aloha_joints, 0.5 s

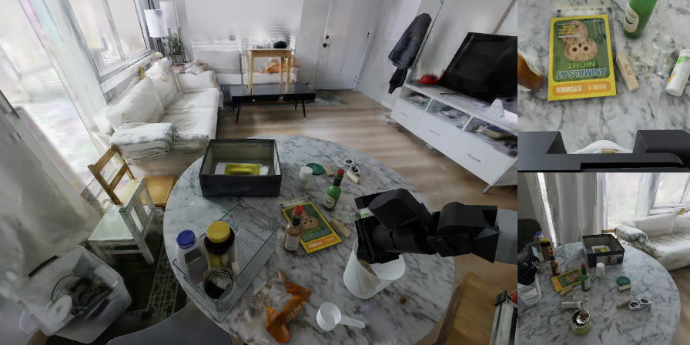R joints 9 97 73 -36 18 28, 389 25 97, 52 -24 -82, -42 -91 0, 21. Camera 358 433 589, 58 -53 -62, -65 -76 3
[0.151, 1.691, 1.278, -0.629, 0.322, 0.492, 0.28]

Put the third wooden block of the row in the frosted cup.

[0.152, 1.659, 1.579, -0.966, 0.303, 0.478, 0.36]
